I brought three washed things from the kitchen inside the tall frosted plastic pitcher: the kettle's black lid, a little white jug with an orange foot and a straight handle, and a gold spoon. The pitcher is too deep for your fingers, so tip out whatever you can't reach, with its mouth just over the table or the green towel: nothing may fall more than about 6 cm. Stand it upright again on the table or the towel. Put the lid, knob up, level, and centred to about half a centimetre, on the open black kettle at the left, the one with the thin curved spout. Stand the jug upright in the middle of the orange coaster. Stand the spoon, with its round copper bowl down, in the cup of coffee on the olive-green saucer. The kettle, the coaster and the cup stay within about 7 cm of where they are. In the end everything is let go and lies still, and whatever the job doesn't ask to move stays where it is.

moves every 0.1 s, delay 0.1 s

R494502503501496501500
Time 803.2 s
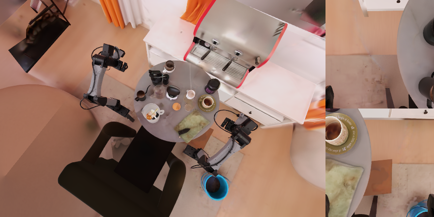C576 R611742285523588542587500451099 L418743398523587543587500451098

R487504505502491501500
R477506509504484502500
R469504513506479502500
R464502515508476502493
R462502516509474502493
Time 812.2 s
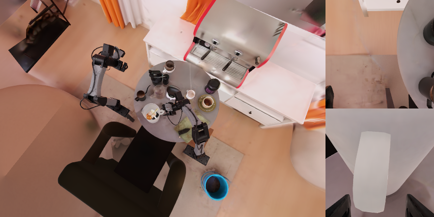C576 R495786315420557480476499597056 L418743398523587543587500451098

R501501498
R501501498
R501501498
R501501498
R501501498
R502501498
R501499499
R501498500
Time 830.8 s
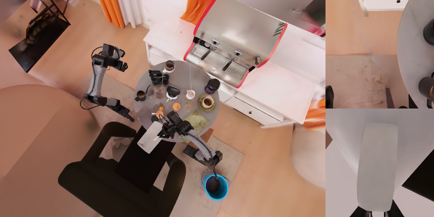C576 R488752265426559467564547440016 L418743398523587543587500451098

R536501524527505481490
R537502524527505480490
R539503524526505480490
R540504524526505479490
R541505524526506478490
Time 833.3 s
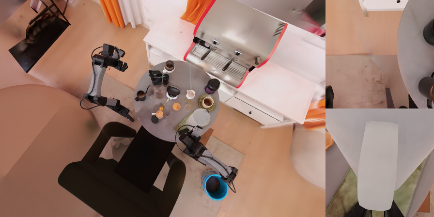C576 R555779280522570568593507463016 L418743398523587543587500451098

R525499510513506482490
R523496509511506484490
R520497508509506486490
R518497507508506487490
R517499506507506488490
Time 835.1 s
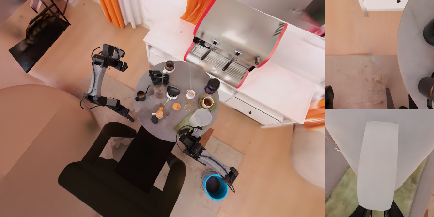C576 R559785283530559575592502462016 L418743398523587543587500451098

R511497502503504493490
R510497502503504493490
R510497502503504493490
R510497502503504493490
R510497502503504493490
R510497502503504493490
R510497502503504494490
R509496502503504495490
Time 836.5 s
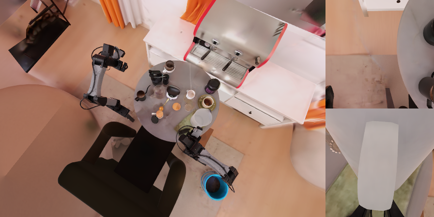C576 R560786283533558575592499460016 L418743398523587543587500451098

R506494502503502497490
R506494502503502497490
R505494502503502497490
R505496502503502497490
R505498502503502497490
R505498502503502497540
R504497502502501498540
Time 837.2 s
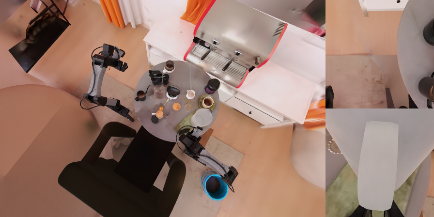C576 R561786283534557575592498460016 L418743398523587543587500451098

R503497502502501498527
R502497502
R502497502
R502497502
R502498501
R502497501
R502497501
R502497501
R501497501
R501497501
R501497501
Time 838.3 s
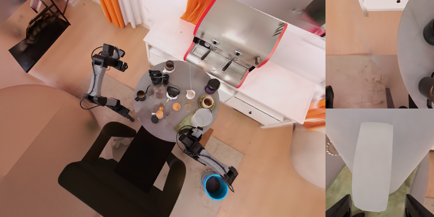C576 R562786283535556575591498459054 L418743398523587543587500451098

R501498501
R501498501
R501498501
R501498501
R501498501
R501498501
hold
R496494493 L507506490500503500500
R492488484 L515511480500505500500
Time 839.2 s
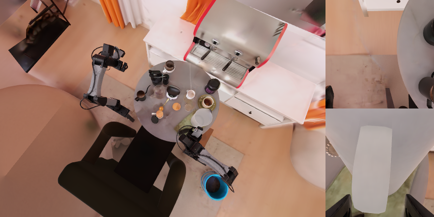C576 R562786283536555575591496459054 L418743397523587542587500451098

R487482482502501503500 L521515471500507500500
R481474486507504510500 L521514468502507499500
R481475487508505512500 L519515469502506499500
R483481490507506513500 L519517469501505500500
R485485493507506514500 L519517469500505500500
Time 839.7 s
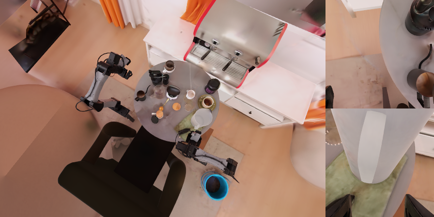C576 R560781274539555574592486462054 L428749385530587539580499439098

R488487493505505512500 L519518470500505500500
R490490494503504509500 L512512480
R491493497502503508500 L512513480501501500500
R493495498500502507500 L515515477502503500500
R494495498500501506500 L518518471501504500500
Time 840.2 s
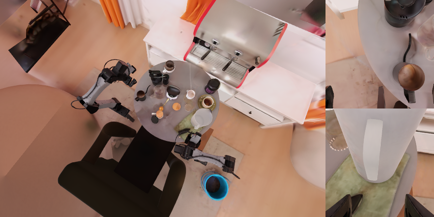C576 R558779272538553575591493459054 L435755375534587535573499432098

R494496498499501505500 L511512481
R494496498499501504500 L511512481501501500500
R494496498499500504500 L515514478502502500500
R494496498499500504500 L519518472501504500500
R494496498499500504500 L512513482
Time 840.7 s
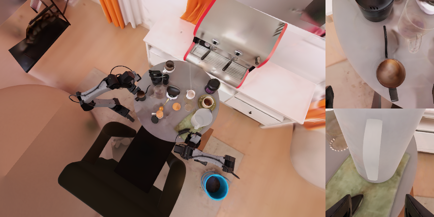C576 R558779272539553575590494458054 L445762361538587531564499423098

R494496498499500504500 L511513483501500500500
R494496498499500504500 L515514479502502500500
R495496498499500504500 L519519473502504500500
R495496498499500503500 L513516483
R496496498 L513516483502501501500
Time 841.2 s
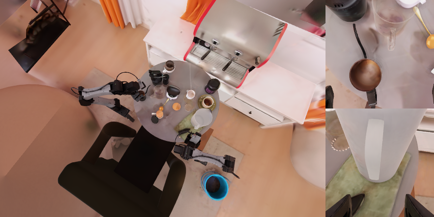C576 R557778272538554575591495458054 L452767350542587527556498417098

R497497498 L516516480502503501500
R496497499 L520520473502505501500
R497498499 L513517482502502502500
R497498499 L513517482502502501500
R497497499 L517517479502503500500
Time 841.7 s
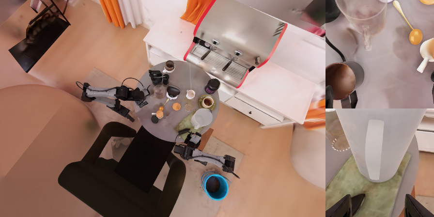C576 R557778272538554576591496458054 L460773340544587524549498413098

R497498499 L520520473502505501500
R497498499 L512517482502503502500
R497498499 L512517482502503501500
R497498499 L516517479503504500500
R497498499 L520521472503506501500
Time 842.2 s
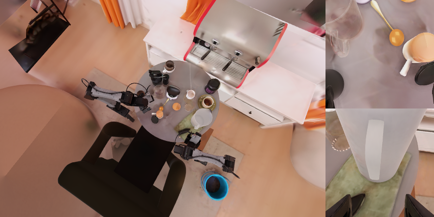C576 R557778272537554575591496458054 L468778330547586520542498409098

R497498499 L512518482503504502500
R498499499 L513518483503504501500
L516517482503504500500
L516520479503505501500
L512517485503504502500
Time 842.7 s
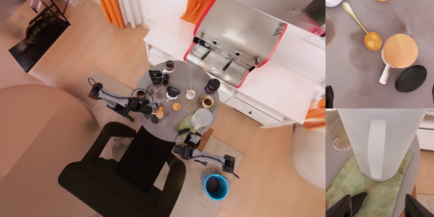C576 R556778272537555575591496458054 L476785319548586516534498406098

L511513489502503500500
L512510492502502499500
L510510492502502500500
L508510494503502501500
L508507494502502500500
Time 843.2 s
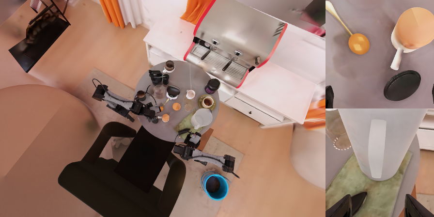C576 R556778272537555575591496458054 L480791315548587515530499405098

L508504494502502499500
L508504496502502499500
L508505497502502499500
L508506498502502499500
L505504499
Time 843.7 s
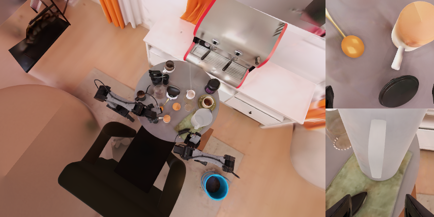C576 R556778272537555575591496458054 L482794313548587514530499404098

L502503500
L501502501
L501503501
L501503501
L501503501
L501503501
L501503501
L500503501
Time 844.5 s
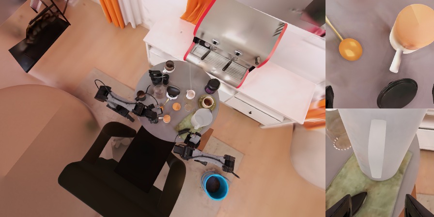C576 R556778272537555575591496458054 L483794313549586514529499404098

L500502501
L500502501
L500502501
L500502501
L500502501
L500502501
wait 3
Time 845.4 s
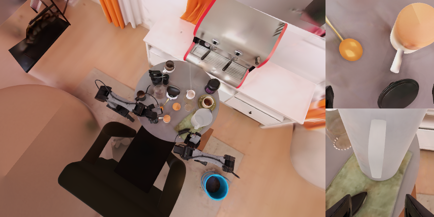C576 R556778272537555575591496458054 L483794313549586515528500404098

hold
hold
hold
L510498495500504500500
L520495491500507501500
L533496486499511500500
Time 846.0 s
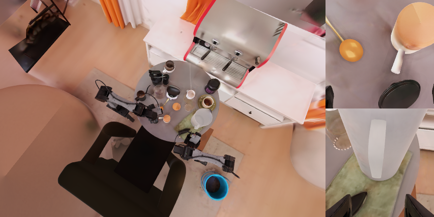C576 R556778272537555575591496458054 L484796313548586515527502404098

L542496482497514498500
L533497485497512499500
L528505489497510500500
L528508490497508499500
L528510492497507499500
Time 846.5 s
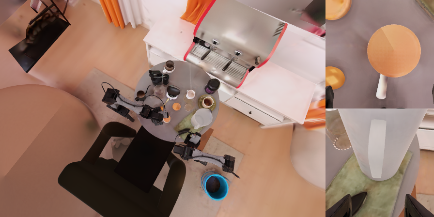C576 R556778272537555575591496458054 L496799308549587509513503401098

L521507494497506499500
L518504495497504498500
L517501496496503498500
L516502497496502498500
L515500498496501498500
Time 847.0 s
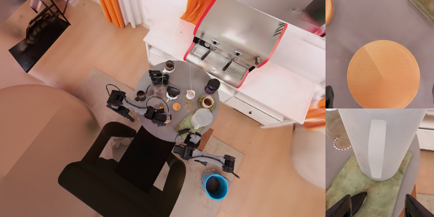C576 R556778272537555575591496458054 L501806306549587507507504400098

L514499498497501498500
L513498498497501498500
L514498498496501498500
L514498499496500498500
L512497499496500498500
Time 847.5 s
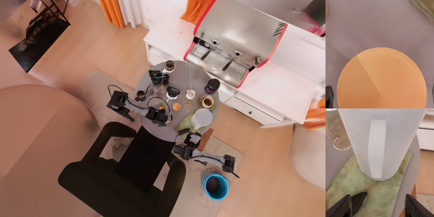C576 R556778272537555575591496458054 L503809306549587506506504400098

L511494498497500498500
L510492498497500498500
L510492498497500498500
L509492498497500498500
L509492498497500498500
L507493499497500499500
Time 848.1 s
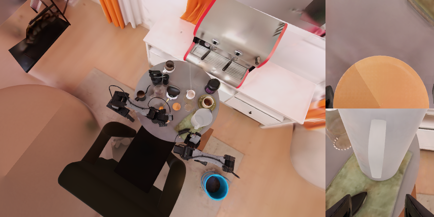C576 R556778272537555575591496458054 L505810306550587506506503400098

L506494500497500499500
L505495500
L504496500
L504496499
L504496499
L504496499
L504496499
L504496499
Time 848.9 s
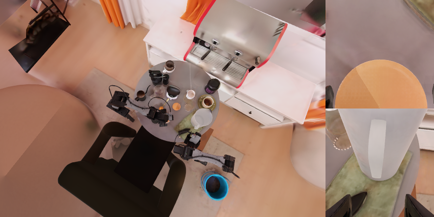C576 R556778272537555575591496458054 L505809306550586505506502400098

L504496500
L503497500
L501498500
L501498499
L501498499
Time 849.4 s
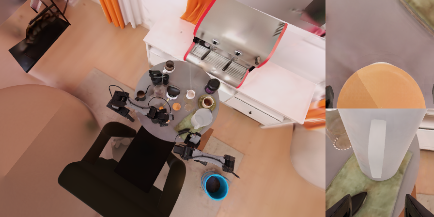C576 R556778272537555575591496458054 L506809306550586504506501400098

L501498500
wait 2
L501499500500500500495
L501499500500500500495
L500499500500500500490
L500500500500500500490
L500500500500500500490
L500500500500500500490
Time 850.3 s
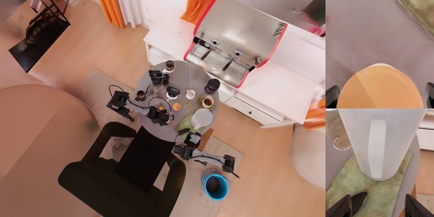C576 R556778272537555575591496458054 L506808306551586504506500400083

L500500500500500500490
L499500500500500500490
L500500500500500500490
L500500500500500500490
L499500500500500501490
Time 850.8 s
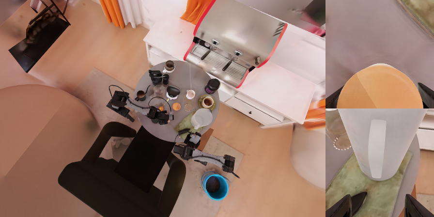C576 R556778272537555575591496458054 L506808306551586504506500400064

L499500500500500501490
L500500500500500500490
L500500500500500500495
L500500500500500500495
L500500500500500500495
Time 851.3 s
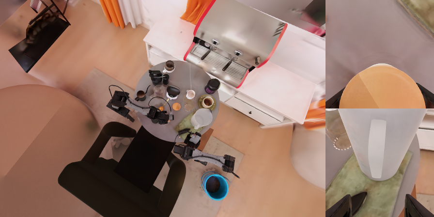C576 R556778272537555575591496458054 L506808306551586504506500400060

L500500500500500500505
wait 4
R496500501500500504500 L501493501
R492501502501499507500 L503487502
R487501504503498511500 L507474504498500499500
R484501505503497513500 L512462505497499497500
R484501505503497513506 L513452504493498494500
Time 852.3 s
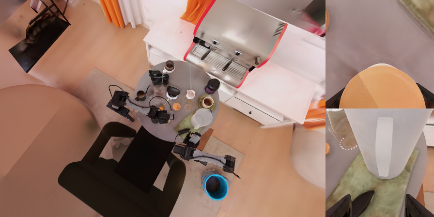C576 R553778273531557576591505459054 L506806307548588504507500400060

R484501505503496511506 L513445502491498491500
R488501504503497509500 L509445500490498490500
R489501504503497508500 L506439498487496488500
R488501504504497508500 L503437496485495488500
R488502504504497507500 L501437496484495488500
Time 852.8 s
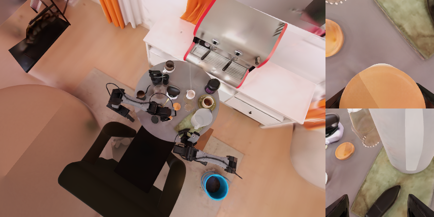C576 R546777275517557580589525463059 L510792309553585498509491401060

R488502505504496507506 L501436495482494487500
R487501505505496508505 L500436495480494487500
R491501504504496505500 L499444495482494488500
R490500505505497506500 L499443495480494487500
R487499506507496508500 L499441494478493486500
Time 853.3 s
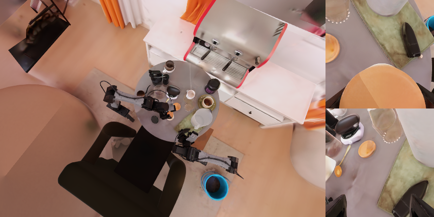C576 R538775277503555584585543469064 L511775308563576486514471405060

R485496507508496510507 L497440495476493485500
R486494507508496509507 L495442495475493485500
R486492506508497508506 L492451495474493487500
R488492506509497508500 L490463495474493490500
R489491506509498509505 L490470495474493491500
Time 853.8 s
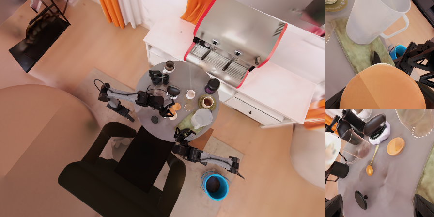C576 R528769279486544589573565479072 L514755307579555474513443419060

R490490505509498508500 L489472495474493491500
R491489505509498508506 L489473496474494490500
R492489504510498508505 L489473497474494490500
R494488504510498507506 L489477498474494491500
R495489503510499506500 L489480498474494491500
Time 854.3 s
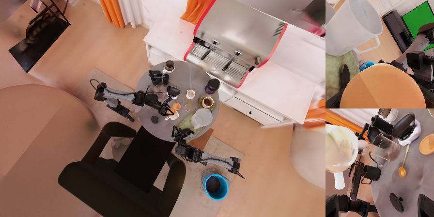C576 R521759282474527593555583491080 L514745305589532468507420440060

R497489503510500506506 L489485498474494491500
R498490502510500507505 L489489498474493491500
R499491503510500506507 L490495499474493492500
R500492503510501505505 L490499498474493492500
R500496506508501502506 L491506499474493492500
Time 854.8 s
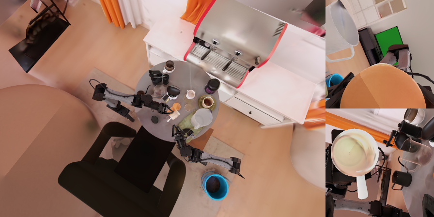C576 R518748283470506595533594505090 L514739305595505469495405468060

R500500509507501500505 L493512500476493494500
R500506508504501497500 L496518500481494499500
R497511507502500495500 L498523500485495502500
R496510506502498496500 L497518501487496500500
R496509507502498497500 L497516501488496499500
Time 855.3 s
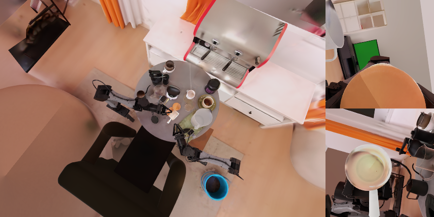C576 R519744285473496596527596511095 L512741304596489476486402489060

R495509506502498496500 L497517500490497500500
R494510507501497496500 L497517499491497500500
R495511508500497495500 L496515499492497500500
R495510505500497496500 L496513499494498501500
R495508502500497497500 L496510499496499501500
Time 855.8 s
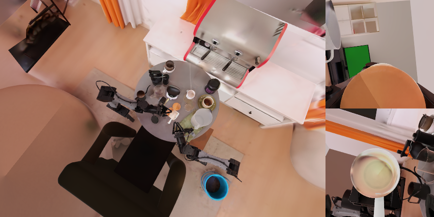C576 R518744288474495596527596513095 L513744305596481481481402500060

R496508501500497498500 L495507499497499501500
R497507501500498498500 L495506498
R498506501500498498500 L495506498
R498506501 L495506498
R498506501 L495506498
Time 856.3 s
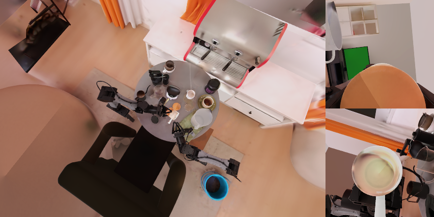C576 R518744288473495596528595513095 L513745305597481483481402502060

R498506501 L495506498
R498506501 L495506498
R498506501 L495506498
R498506501 L496503498
R498506500 L497499499
R499506500 L498497500
R500505500 L498497500
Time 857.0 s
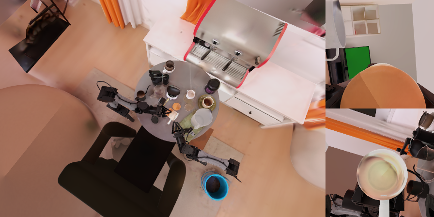C576 R517745289472495596528595513095 L512747304597482483483402503060

R500503500 L498497499
R500503500 L498497500
R500503500 L498498500
R500503500 L498497500
R500503500 L498497500
R501503500 L498497500
R501503500 L498497500
R500502500 L498497500
R500502500 L498497500
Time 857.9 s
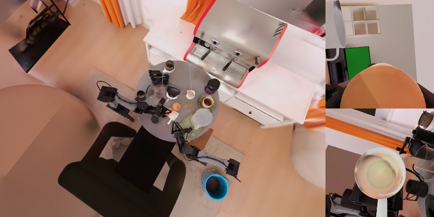C576 R517746289472495596528595513095 L512747304597482483483402503060

L499497500
L499496500
L499496500
R498501510502500499500 L499497500
R495501519503499498500 L499497500
R492503524502498496500 L499497500
R489503521501497496500 L499497500
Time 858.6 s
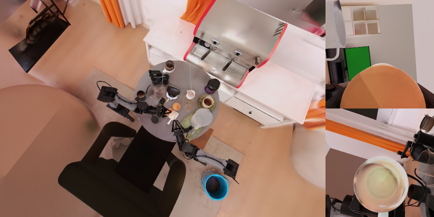C576 R517746293474493596529595514095 L512747304597482483483402503060

R488499517502496498500 L499497500
R491492511502496501500 L499497500
R492490509502497501500 L499497500
R493487508502498502500 L499497500
R493486509503499502500 L499497500
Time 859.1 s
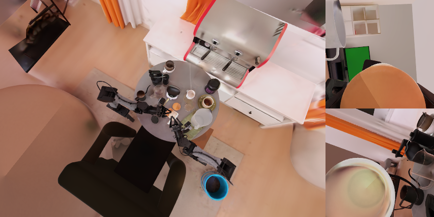C576 R515750299472496596534593514095 L512747304597482483483402503060

R494484510503499503500 L499497500
R494485509503499502500 L499497500
R495484509502499503500 L499497500
R495484508502499503500 L499497500
R496484506502499503500 L499497499
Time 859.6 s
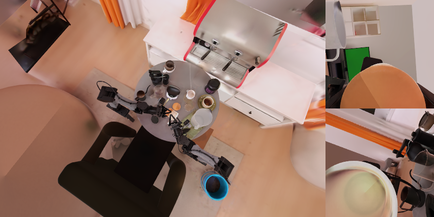C576 R513750303471495596534593515095 L512747305597482484482402503060

R497486504502499503500 L500498499
R497486503502500503500
R498486502502500503500
R498486502502500503500
R498486502502500503500
